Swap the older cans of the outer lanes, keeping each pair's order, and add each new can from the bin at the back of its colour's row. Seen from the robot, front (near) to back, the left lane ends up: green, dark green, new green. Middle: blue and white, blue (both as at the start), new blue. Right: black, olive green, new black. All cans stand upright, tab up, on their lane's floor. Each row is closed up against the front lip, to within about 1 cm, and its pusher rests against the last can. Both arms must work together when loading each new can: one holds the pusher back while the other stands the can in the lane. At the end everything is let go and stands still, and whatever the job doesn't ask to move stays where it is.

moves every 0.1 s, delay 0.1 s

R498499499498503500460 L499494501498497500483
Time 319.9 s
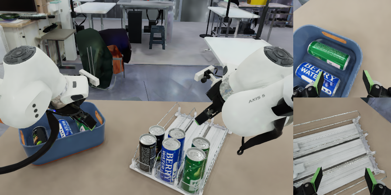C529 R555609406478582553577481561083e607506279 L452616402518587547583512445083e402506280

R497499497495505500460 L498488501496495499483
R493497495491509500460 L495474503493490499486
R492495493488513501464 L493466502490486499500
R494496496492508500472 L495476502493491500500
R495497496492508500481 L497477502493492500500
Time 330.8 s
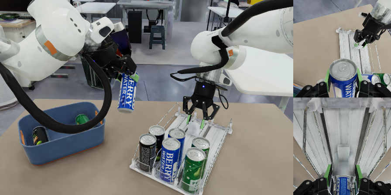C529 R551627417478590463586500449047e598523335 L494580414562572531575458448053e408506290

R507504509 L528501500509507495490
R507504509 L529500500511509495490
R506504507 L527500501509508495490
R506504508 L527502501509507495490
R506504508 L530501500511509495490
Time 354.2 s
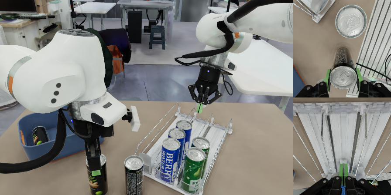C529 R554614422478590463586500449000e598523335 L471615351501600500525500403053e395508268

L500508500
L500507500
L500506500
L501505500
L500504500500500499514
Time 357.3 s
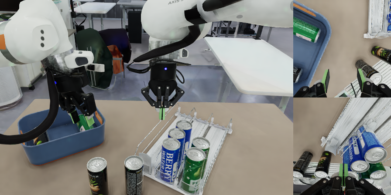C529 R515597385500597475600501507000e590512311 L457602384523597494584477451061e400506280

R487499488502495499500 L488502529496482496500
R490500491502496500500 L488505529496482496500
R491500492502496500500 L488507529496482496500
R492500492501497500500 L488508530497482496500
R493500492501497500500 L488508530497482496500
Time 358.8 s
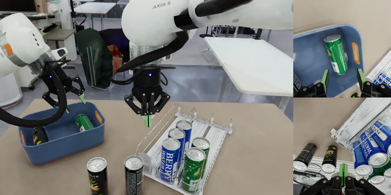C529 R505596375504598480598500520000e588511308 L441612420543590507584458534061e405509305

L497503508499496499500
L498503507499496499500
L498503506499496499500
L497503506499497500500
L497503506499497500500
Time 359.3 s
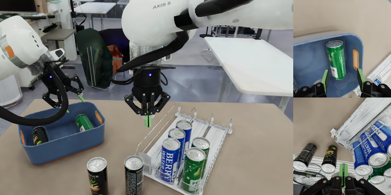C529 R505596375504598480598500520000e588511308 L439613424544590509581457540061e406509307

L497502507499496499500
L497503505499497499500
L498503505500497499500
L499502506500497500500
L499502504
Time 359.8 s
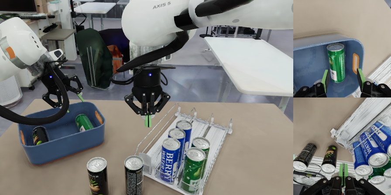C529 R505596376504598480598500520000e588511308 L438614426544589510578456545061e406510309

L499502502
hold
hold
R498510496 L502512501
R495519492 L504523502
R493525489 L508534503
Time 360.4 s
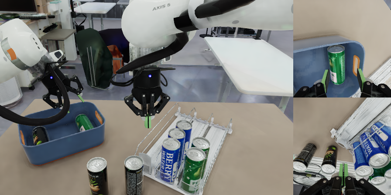C529 R505598375504598480598500520000e588511308 L438616426544589510577457546061e406510310

R493523490 L509535503
R494519492 L508531502
R494521492 L506528502
R493523491 L506525502
R495524493 L505518502
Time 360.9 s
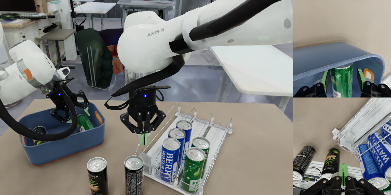C529 R502611369504598480598500520000e587512308 L442634427544589510577457546061e410514318

R496523496 L503510501
R498519500 L501502501500500499463
R498518500 L500501500500500500463
R499516501 L500501500500501500466
R500514501 L500500500500501500472
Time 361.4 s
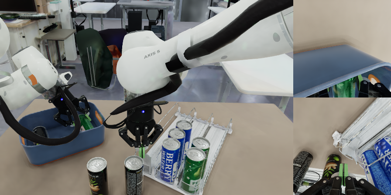C529 R501620368504598480598501520000e585513310 L443636428544589510577456546053e411515320

R501511503 L500495500500500500472
R502509505 L500489500500500500472
R502506506 L500474500
R502504507 L500464499
R502501505 L500469499
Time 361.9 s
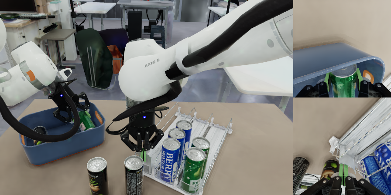C529 R503625370504598480598500520000e585513312 L443628428544589511577456545053e410514318

R501500504 L500476499
R502500504 L500481500
R502500505 L500478500
R502500505 L500481498
R501500504 L500487499
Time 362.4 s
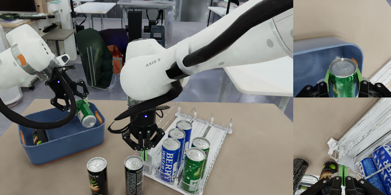C529 R503625371503598480598501520000e585514313 L443618428544589510578456545053e408511312

R501500503 L501490500
R501500503 L500490500
R501500503 L500490499
R501500503 L500490499
R500500502 L500490499
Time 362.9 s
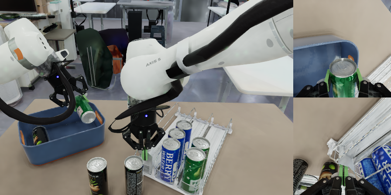C529 R503625372503598480598501520000e585514313 L443614428544589510578456545053e407511311

L500491500
L500495500
L500497499
hold
hold
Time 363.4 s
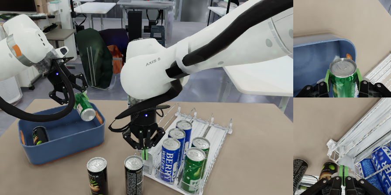C529 R503625372504598480598500520000e585514313 L443612428544589510578456545052e407510310

L500498499
L500498499
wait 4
R504500507 L505494500503502500490
R508500514 L509489499506503499490
R515500525 L515482498510505499490
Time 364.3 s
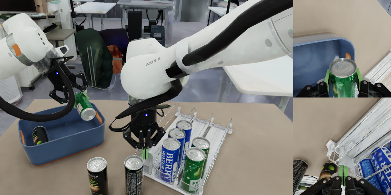C529 R504625374504598480598500520000e585514314 L444610428545589512578455543052e407510308

R518500530 L517480496512507498490
R517501528 L516482497511506499490
R516501527499500500500 L516482497511506499490
R517500528499501500500 L517481498512507499490
R517500528 L518480498512507498490
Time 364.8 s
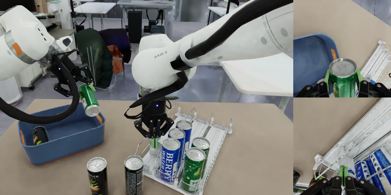C529 R512625387504598479598500519000e585516319 L452600426548585523582447524052e405508299

R516500526498505501500 L518479497513507498490
R514500522496510501500 L520476497515508498490
R510499516497508501500 L516482497511506498490
R508499514496510502500 L518484497511506498490
R507499513495515503500 L521483499514509499490
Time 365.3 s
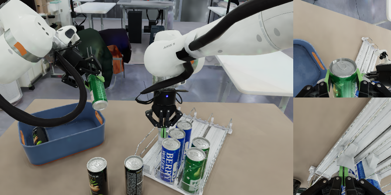C529 R519625399499597475600502505000e587520326 L461589424555576535582442499052e404506291

R507499511495511503500 L520485498511506498490
R509500513495510502500 L521494495510505499490
R506499511495514502500 L525498497514507499490
R506499511496511503500 L526497497511505498490
R508499512496510503500 L524499496511505498490
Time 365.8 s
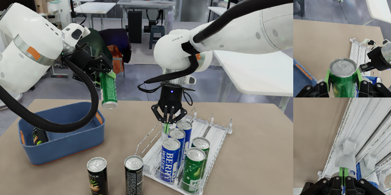C529 R523625406489594469598506483000e588522330 L474584422561567542579443478052e404506289

R505499512495514502500 L524497498514508499490
R505499512496511503500 L525497497511506498490
R507499514496511503500 L526500498511506499490
R506499512495514503500 L527497499514508499490
R506499511496511503500 L525497498511505498490
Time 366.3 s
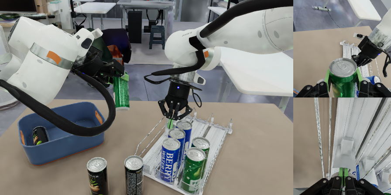C529 R526625412479591465592507461000e591524334 L486582420568557547573448456052e405506290

R507500512496510503500 L525501498511505499490
R505500511495512502500 L527499498514508499490
R504499510496509502500 L525499498511506498490
R505499510497508502500 L525503498510505499490
R504499509497510502500 L528502498514507499490
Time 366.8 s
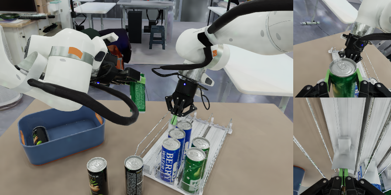C529 R530624418469588464582506444000e593526337 L499582417575545548566457438052e409507294

R504499508498508502500 L524502498511505498490
R504500508498507502500 L525505498511505499490
R502500508497508502500 L528501498514508499490
R502500507498507502500 L524502498510506498490
R504500508499506502500 L524506498510505499490
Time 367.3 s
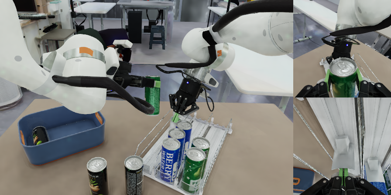C529 R532624422461585465573505432000e595527338 L513583414582533546555471422052e413508298

R502500506498506501500 L528501497514507499490
R501499506498505502500 L525503496511505498490
R502500506498505502500 L521510499511506499490
R503500506498506502500 L522509498515508498490
R504500507498507502500 L518521498514508498490
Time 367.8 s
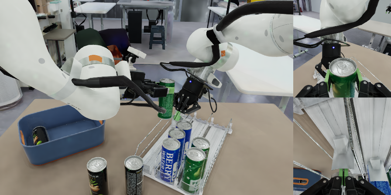C529 R533624424457583466566504425000e596528340 L525585412588521542545488411052e418510303

R504500507499507501500 L508531502511506499490
R503500507499506501500 L500528503506503499490
R502500506498506502500 L499524502503501499490
R503500507498506502500 L501522500
R503500507498506502500 L501520501
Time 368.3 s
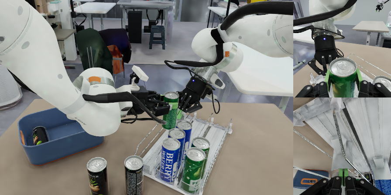C529 R535624428451581468557502418000e597528340 L529598411592515537537499407052e423513311

R503500507498506501500 L500519502
R503500507498507502500 L499517502
R503500508499507502500 L499515501
R503500507499506502500 L499514501
R502500504499503501500 L500508501
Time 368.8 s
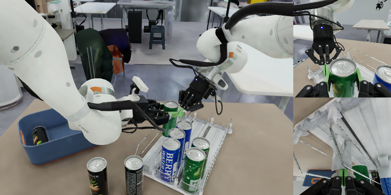C529 R537624431446579471548500412000e599529341 L529606411592515537537500407052e426516315

L500507502
L500507502
L500508501
L500507502
L500507502
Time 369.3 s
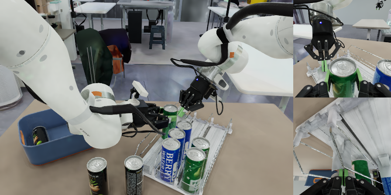C529 R537624432445579471547500412000e599529342 L529610411592515537537500407052e427517316

L500506502e508503500
L500506502e509503499
L501504500
L500504500500500500514
L498503502501500500510
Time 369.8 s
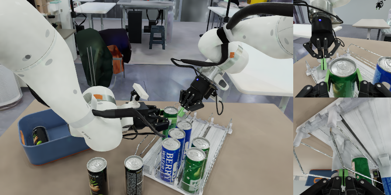C529 R538624432445578471546500411000e599529342 L529612411592515537537500407052e429518316

L499502502501500500510
L499504501
L500504500
L500504500
L500503501
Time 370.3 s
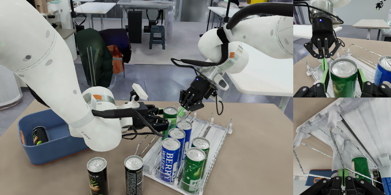C529 R538624432445578471546500411000e599529342 L529612411592514537537500407062e429518316

hold
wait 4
L497493499
L494487497
L487472494499500501500
L483462491498501503500
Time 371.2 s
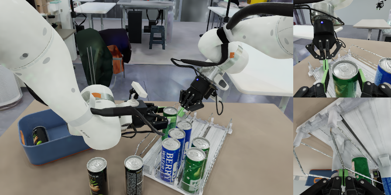C529 R537624432445578471546500411000e599529342 L527608411592514537538500407062e426515313

L483456490496501509500
L486457490494500514500
L496473486492500517500
L502489484492500518500
L505505482491500519500
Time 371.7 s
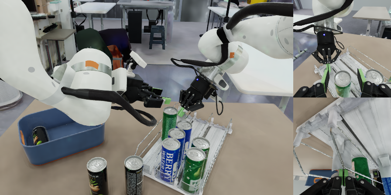C529 R537624432445578471546500411000e599529342 L522591405585539535537500407062e416509300

L505503483492499519500
L505501481492500519500
L504503483492500517500
L500504489494500512500
L500503488494499513500
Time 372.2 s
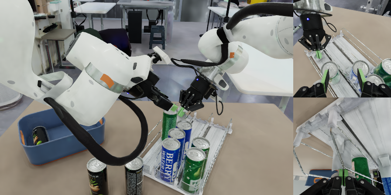C529 R537624432445578471546500411000e599529342 L525593398571564529538500407062e417508297

L502502485494499513500
L502503487494499513500
L500502488494499514500
L501504485493500517500
L504503482492499520500
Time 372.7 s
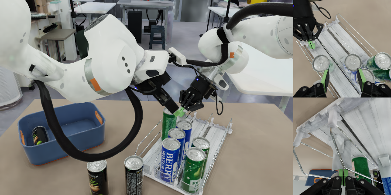C529 R537624432445578471546500411000e599529342 L526594392555581522538500408062e416508296

L505503484492498519500
L505504483492498519500
L506504480492499519500
L509503473494498516500
L511504470495496512500
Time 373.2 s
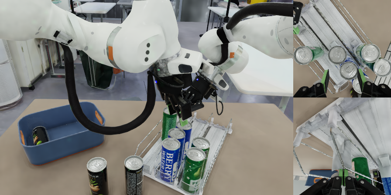C529 R537624432445578471546500411000e599529342 L529596381525596510540499408062e422510299

L510506469496496510500
L508505473496496509500
L507503477497496508500
L506503479497497506500
L505502483498498505500
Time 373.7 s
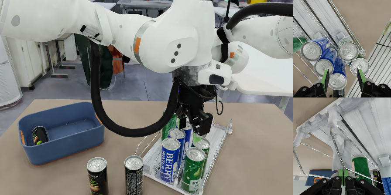C529 R537624432445578471546500411000e599529342 L535598366509600504545499411062e428512301

L503502488499498504500
L502502491499498504500
L501501493499499503500
L501501495499499503500
L502501493
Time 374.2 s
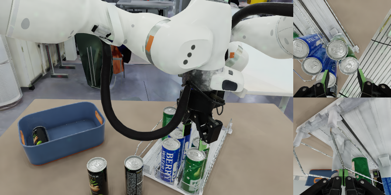C529 R537624432445578471546500411000e599529342 L536599360503600501547499412062e431513301

L502501493500499502500
L501501494500499502500
L500501495499499503500
L500500497
hold
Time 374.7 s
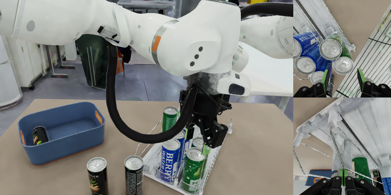C529 R537624432445578471546500411000e599529342 L538600357500600499548499412062e432514301

L498500501
L497500501
L498500500
hold
hold
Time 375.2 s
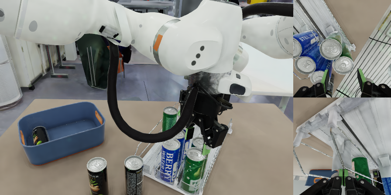C529 R537624432445578471546500411000e599529342 L537600357500600499548500412062e433514302

hold
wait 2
L500510500
L500521500
L501529500
L502529500
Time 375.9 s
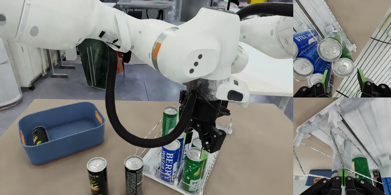C529 R537624432445578471546500411000e599529342 L537605356499600499548500412062e433514302

L502518500
L501509501
L501502501500499499462
L501501501500499500462
L501501500500500500465
